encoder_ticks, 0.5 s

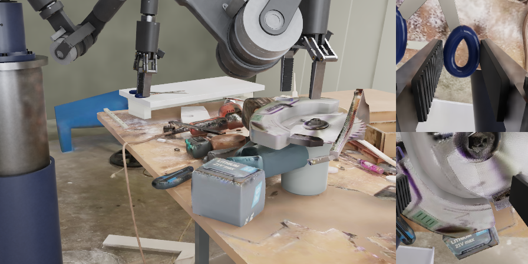R joints -51 62 89 -103 36 141 13, 456 -426 193, -3 0 -100, -3 -100 0, 74. L joints -122 -98 146 -105 -35 128 -76, 378 140 119, -11 -1 -99, 2 -100 0, 29. Camera -109 -1064 348, 47 84 -26, 88 -48 0
1464,2756,3062,877,2454,3655,2196,74,664,939,3708,854,1650,3504,1187,29

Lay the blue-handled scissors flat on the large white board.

1466,2754,3063,879,2454,3655,2194,74,653,989,3670,858,1656,3509,1404,0
